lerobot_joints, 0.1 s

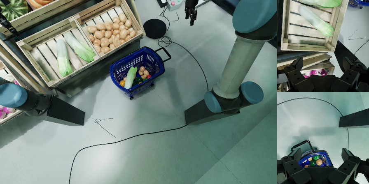R joints -169 -64 85 -93 -96 94, 539 -386 744, -29 -16 -94, -94 -11 31, 85. L joints -204 -116 117 -88 -89 19, 324 610 900, -3 3 -100, -67 -74 0, 85. Camera -221 -29 1475, 33 -1 -94, -1 -100 0
{"right_j1.pos": -169.0, "right_j2.pos": -63.6, "right_j3.pos": 85.2, "right_j4.pos": -93.1, "right_j5.pos": -96.0, "right_j6.pos": 94.1, "right_grip.pos": 100, "left_j1.pos": -203.7, "left_j2.pos": -116.0, "left_j3.pos": 116.7, "left_j4.pos": -88.3, "left_j5.pos": -89.1, "left_j6.pos": 18.8, "left_grip.pos": 100}

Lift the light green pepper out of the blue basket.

{"right_j1.pos": -161.8, "right_j2.pos": -52.9, "right_j3.pos": 79.0, "right_j4.pos": -93.7, "right_j5.pos": -97.1, "right_j6.pos": 109.2, "right_grip.pos": 100, "left_j1.pos": -203.7, "left_j2.pos": -116.0, "left_j3.pos": 116.7, "left_j4.pos": -88.3, "left_j5.pos": -89.1, "left_j6.pos": 18.8, "left_grip.pos": 100}
